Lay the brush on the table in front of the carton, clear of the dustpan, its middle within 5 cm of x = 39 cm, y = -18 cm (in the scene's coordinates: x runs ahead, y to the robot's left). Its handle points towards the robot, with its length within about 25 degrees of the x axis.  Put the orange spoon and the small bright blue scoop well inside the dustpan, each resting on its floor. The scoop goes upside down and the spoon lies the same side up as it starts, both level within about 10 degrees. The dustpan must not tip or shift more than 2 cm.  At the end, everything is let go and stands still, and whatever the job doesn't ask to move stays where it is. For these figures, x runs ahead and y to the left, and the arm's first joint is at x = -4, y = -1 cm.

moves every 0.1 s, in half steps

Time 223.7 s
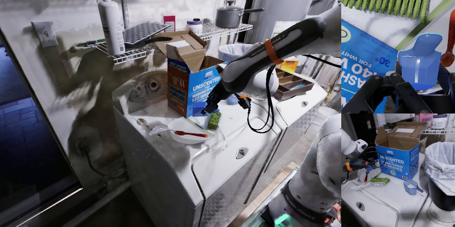C536 R537615416456586526471514405053e622499323

R441544487495510526490
R443542488495510526490e534528642
R444538490495508526490
R440528491495508528490e573574675
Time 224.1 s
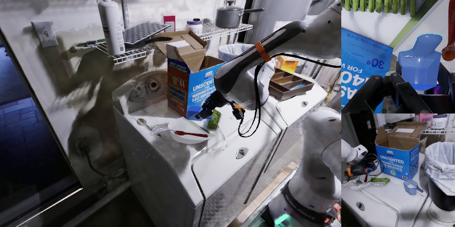C536 R532621415448580530462510408053e627502340

R446516492494504524490e568570645
R451518488494500522490
R459512492495498520490
R463508502497500519490
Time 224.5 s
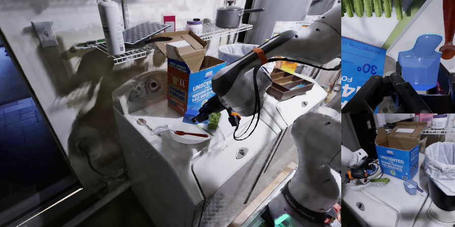C536 R529625413443576530459504409053e635511358

R466506503498500517490
R464504505500498516490e531562570
R467504507502498514490
R469504506502498514490
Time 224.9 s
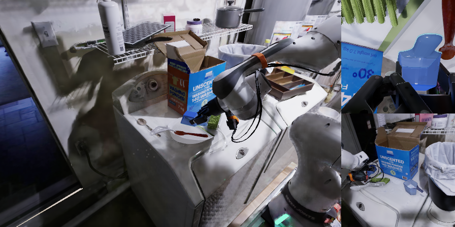C536 R527628413439573529458501409053e640519367

R472500505501500510490
R474494505500500508490
R477490508502500506490
R480488510
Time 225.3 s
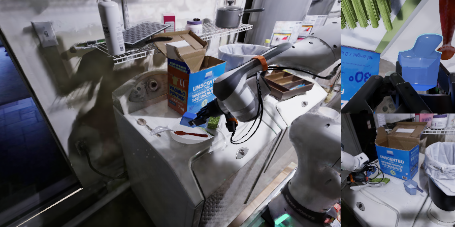C536 R526629413437572529458499409053e642523371

R480488511
R482490511
R484492510
R488494509
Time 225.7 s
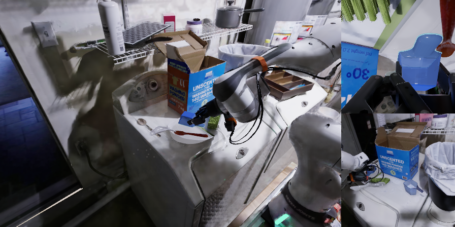C536 R524628413436571529458500409053e642524371

R492496510
R496496509
R500498506
hold
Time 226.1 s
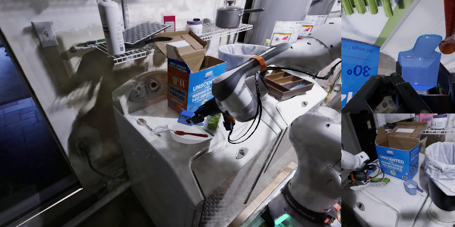C536 R523627414436570530458500409053e641524372

hold
hold
hold
hold
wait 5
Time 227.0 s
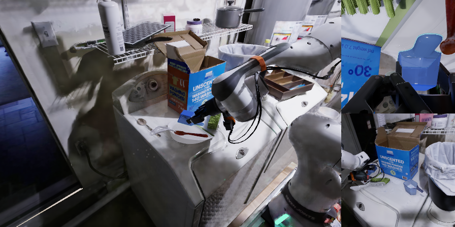C536 R523627414436571530458500409053e641523372

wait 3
R501516496
R501528496
R501532496
R497530497500498500490e495520526
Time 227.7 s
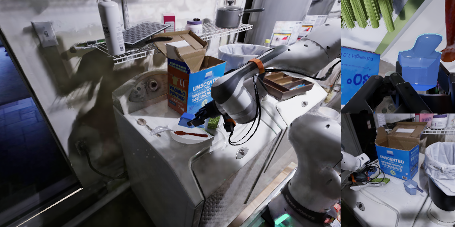C536 R524631414437572529459500409053e640524373

R496522499e494520524
R496518499
R498516501
R498514501
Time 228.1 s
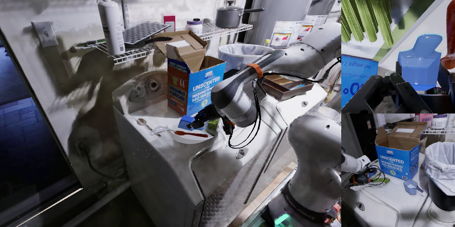C536 R524635413437573528459500409053e638525375

R496512501e497518519
R496510501e499518519
R496512501
R500508500
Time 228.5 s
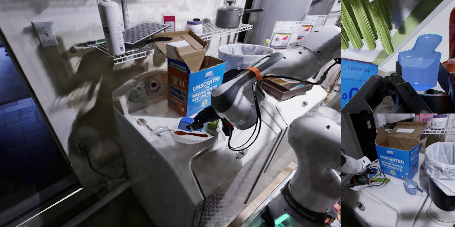C536 R524636414437572528460500409053e637526377

R499506498
R499504498
R501504498
R501504498
R501504498
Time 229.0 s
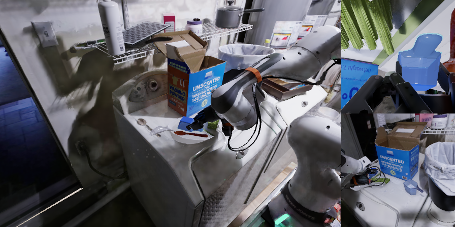C536 R523636414437572528459500409053e637527377

R501504498
R501504496
R501504498
R501502498
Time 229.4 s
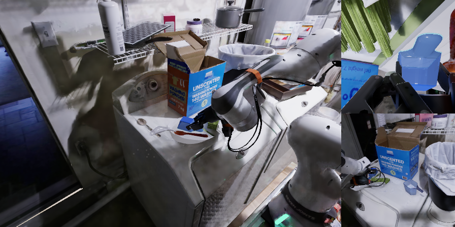C536 R523637414436571529458500409053e638528378

hold
hold
hold
hold
R501502498499498498518
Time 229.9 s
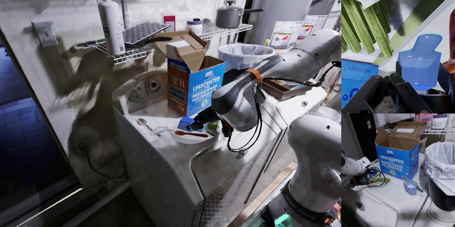C536 R523637414436571529458500409053e638529379

R501502498499498498518
R501502498499498498518
R500500500499500498511
R497496505
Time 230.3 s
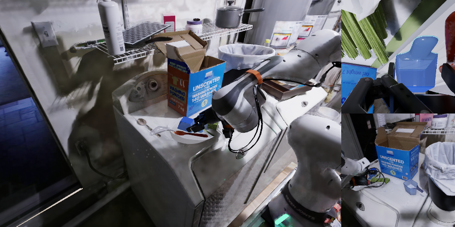C536 R524637413436572529458499409071e638529379

R498496507
R498496507
R498496507
R498496507
R497496505
R497496503
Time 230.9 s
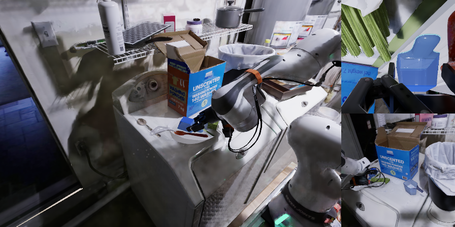C536 R524637413437572529458500409071e638528378

R496498501
R503470497
R513442494497502497500
R525422493496504493500e492392370
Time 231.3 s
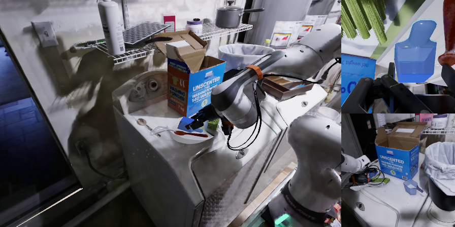C536 R522632413436571528458498409071e638524373

R542420493494508487500
R561444490488516476500
R574470484479524466500
R585492486472530458500e348384238
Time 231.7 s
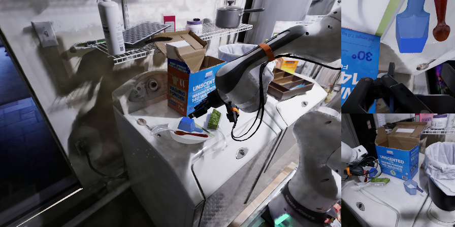C536 R526617413439575527455497411071e635507348

R594506487466536451500e347418253
R602512487461540446500e363448280
R611508489455546441500e382470306
R622500492452550436500e399484330
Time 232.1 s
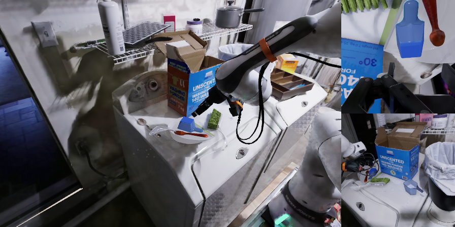C536 R529615411449582525450494414071e624499328

R635492495450554430500e412494358
R641486500454556429500e423498388
R638480505462554434500e437502419
R619472512473548445500
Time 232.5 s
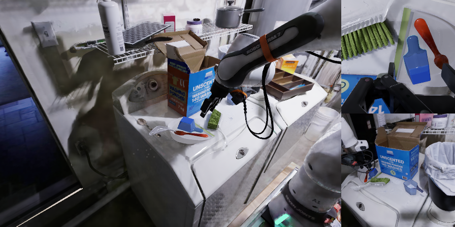C536 R541616408475596510435491425071e614498314

R580472514487534466500
R556474514494526477495
R546478510495520481495
R544478511497518480500
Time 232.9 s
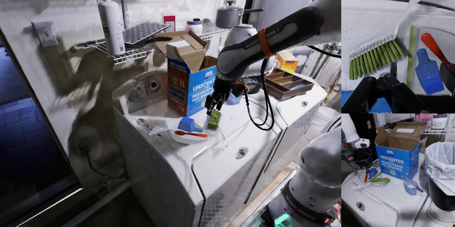C536 R549613408490599503425494434066e611498312

R543478513497516482500
R541478516497516482500
R542480518497516482500
R538482519498514484500
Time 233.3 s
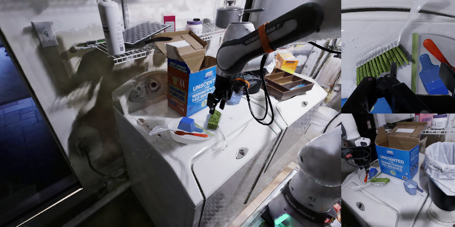C536 R552611407496600499422496438066e610498312

R532486520501512487500
R526490520503510489500
R525492518506508490500
R524492519506508490500
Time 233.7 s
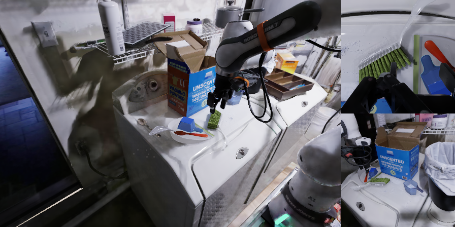C536 R552611407497600497421496439066e609498312

R525490518506508492500
R521490515505506495500
R513494509503504497500
R507496502
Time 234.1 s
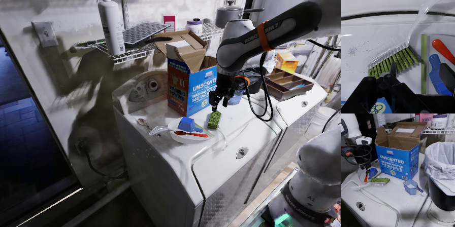C536 R555610410500600499419500442066e609498312

hold
hold
hold
hold
hold
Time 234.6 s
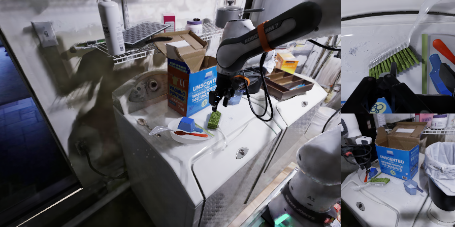C536 R555610410501600500419501442066e609498312

hold
hold
hold
hold
hold
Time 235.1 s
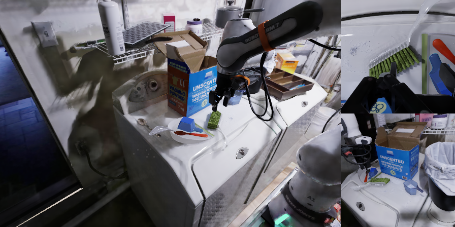C536 R555609410501600500419501442066e609498312

R510510489500516500487
R518516481500532500487
R524522475500544500478
R526526472502550499488
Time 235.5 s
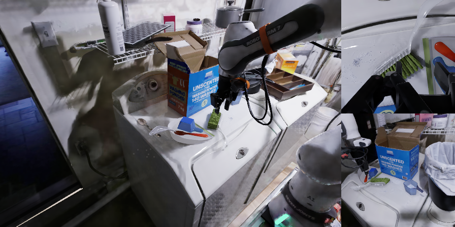C536 R558612407502600499411501454047e609499310

R519544478502540501485
R510562485503532503495
R502584493503520505500
R496592501503512505500
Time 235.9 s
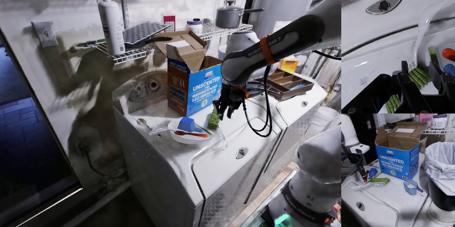C536 R562618404504600499406503467037e609499309

R491582505502506506500
R487574507502504506500
R487564512502504506500
R487556512502504506500
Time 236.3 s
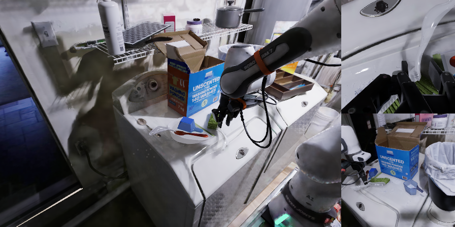C536 R562628403503600499405503468037e606498315

R487550512501504504500
R489536511
R489530511
R490528511
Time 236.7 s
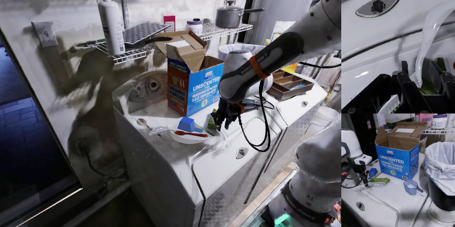C536 R562633403503600498405502469037e605498319

R491528513
R490530511
R492532510
R492530510
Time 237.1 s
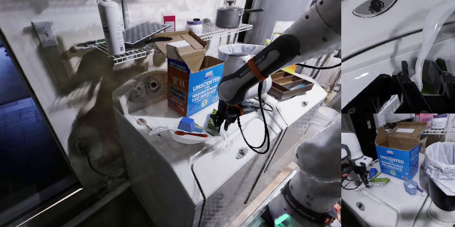C536 R561636403502600498405502469037e604498322

R495524512
R495518512
R495514512
R493512512
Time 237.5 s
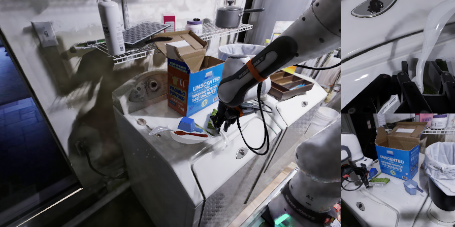C536 R561637403502600498405501469037e603498323

R493510512
R496510509
R497508505
R499504502
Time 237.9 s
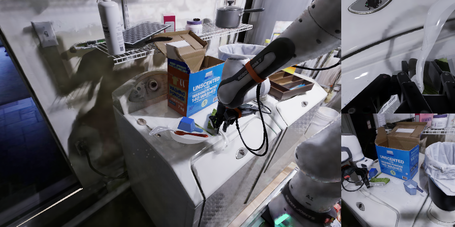C536 R561639404501600499405501470037e603498325

hold
hold
hold
hold
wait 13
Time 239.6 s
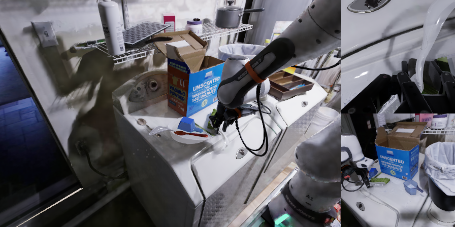C536 R560639405501600500405501470037e602498325

R502500499500500500462
R502500499500500500463
R502500499500500500466
R502500499500500500476
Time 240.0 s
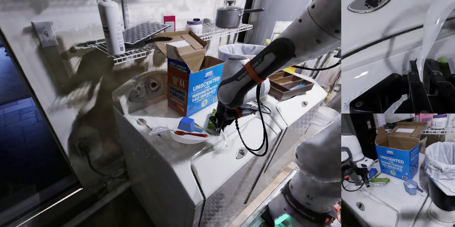C536 R560639405501600500405501470012e602498325

R502500499500500500486
R502500499500500500490
R502500499500500500490
R502500499500500500490
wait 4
R510478508500496500490
R521456515500492500490
R540450527500480500490
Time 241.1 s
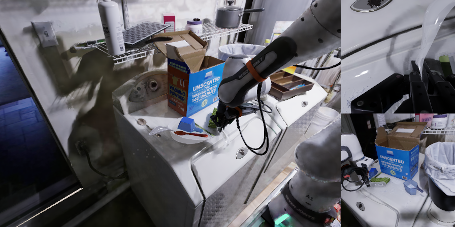C536 R562636406501600500405501469010e603498323

R553450538498468501490
R567464548498456501490
R572480553496448501490
R569494556496444501490
